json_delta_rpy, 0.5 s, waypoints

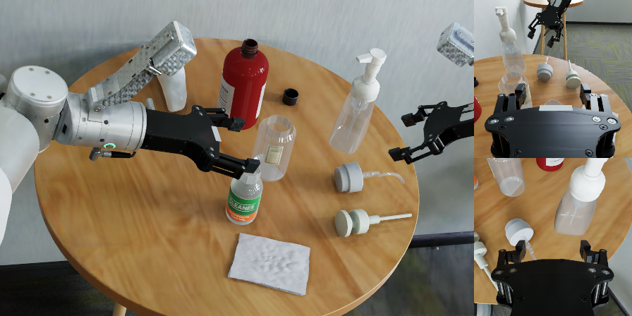R 618 -211 92, 39 57 -72, 86 -50 7, 69. L 543 59 149, 14 -93 -33, -99 -14 0, 65. Camera -2 202 717, 67 -18 -73, -11 -98 13

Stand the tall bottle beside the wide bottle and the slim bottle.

{"right": {"position": {"x": 29.0, "y": 14.7, "z": -3.5}, "rotation": {"roll": 16.0, "pitch": -6.3, "yaw": -17.1}, "grip": 1.00}, "left": {"position": {"x": -0.2, "y": -0.2, "z": -0.2}, "grip": 0.92}}
